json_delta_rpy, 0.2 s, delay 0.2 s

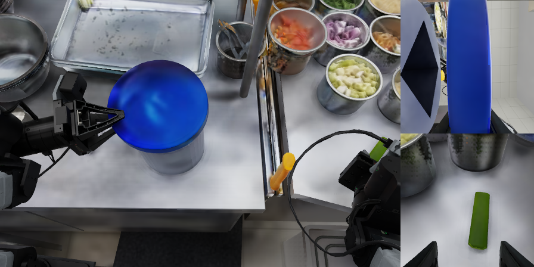R 288 -371 74, 76 -39 -52, -47 -88 -2, 51. L 268 130 197, 33 -94 2, -3 1 100, 24. Camera 44 -37 667, 41 4 -91, 11 -99 0

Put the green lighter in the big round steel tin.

{"right": {"position": {"x": 0.0, "y": 0.2, "z": -5.9}, "rotation": {"roll": -0.1, "pitch": 0.4, "yaw": -1.7}}, "left": {"grip": 0.13}}
